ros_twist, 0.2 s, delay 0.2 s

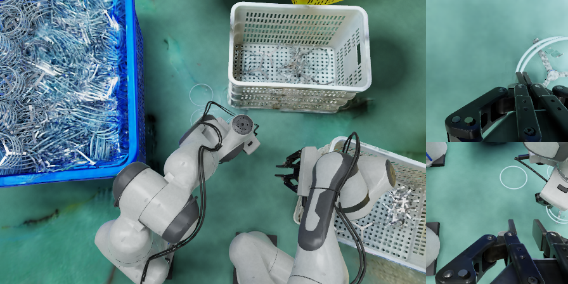R 290 -243 314, 6 64 -76, 100 -8 1, 27. L 450 -100 38, 7 2 -100, 100 1 7, 3. Camera 162 -52 1317, 21 4 -98, 7 -100 -2

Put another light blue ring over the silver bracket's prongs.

right_twist: {linear: {x: 0.000, y: 0.000, z: 0.000}, angular: {x: 0.00, y: 0.00, z: 0.00}}
right_gripper: {position: 0.026}
left_twist: {linear: {x: -0.001, y: 0.000, z: -0.023}, angular: {x: 0.00, y: 0.11, z: 0.02}}
left_gripper: {position: 0.000}
